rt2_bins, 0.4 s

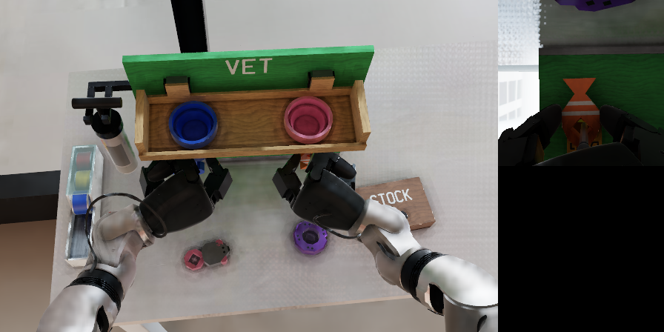R 391 -73 82, 95 -7 -30, 7 100 1, 37, tips -12 61 129, -14 106 127, -47 42 59. L 395 113 100, 96 -3 -29, -4 -100 -1, 54, tips 11 52 126, 11 116 134, 45 42 55. Camera 51 56 776, 43 -4 -90, -10 -100 0

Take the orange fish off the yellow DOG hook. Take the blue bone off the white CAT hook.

0 109 129 129 128 128 128 209 128 128 128 128 128 128 128 128 128 107 128 128 128 128 128 160 128 128 128 128 128 128 128 128 128
